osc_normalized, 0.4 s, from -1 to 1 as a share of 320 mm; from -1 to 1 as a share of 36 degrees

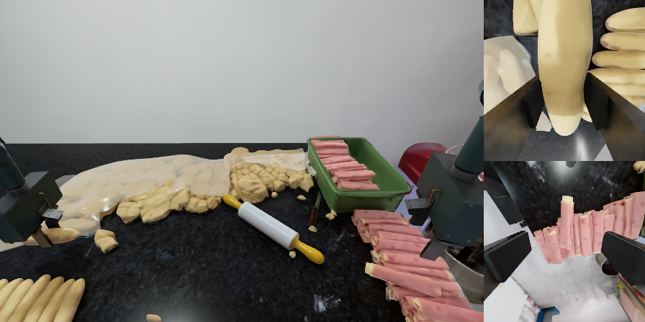R 413 -365 212, 0 -1 -100, 95 -32 0, 80. L 485 507 107, -1 0 -100, -99 -12 1, 36. Base. Camera 100 0 601, 83 1 -55, 2 -100 0

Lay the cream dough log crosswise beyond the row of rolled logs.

[0.000, 0.000, 0.000, 0.000, 0.000, 0.000, -1.00, -0.001, 0.005, -0.046, -0.005, -0.001, -0.003, 0.13, 0.000, 0.000, 0.000]
